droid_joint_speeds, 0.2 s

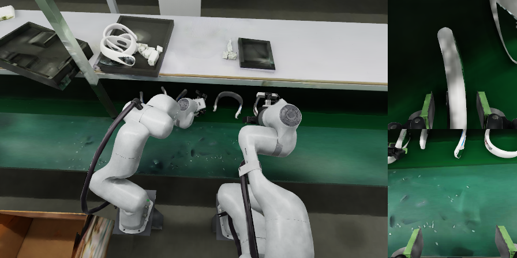R joints -2 -64 -8 -160 -3 124 -6, 345 -321 390, 48 3 -88, 2 -100 -2, 88. L joints -23 45 -4 -111 -4 190 8, 660 -54 13, 50 -28 -82, -48 -88 0, 54. Camera -171 -46 1211, 49 2 -87, 5 -100 1

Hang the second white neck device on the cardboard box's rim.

[0.00, 0.00, 0.00, 0.00, 0.00, 0.00, 0.00, 0.00, 0.00, 0.00, 0.00, 0.00, 0.00, -0.01, 0.00, 0.38]
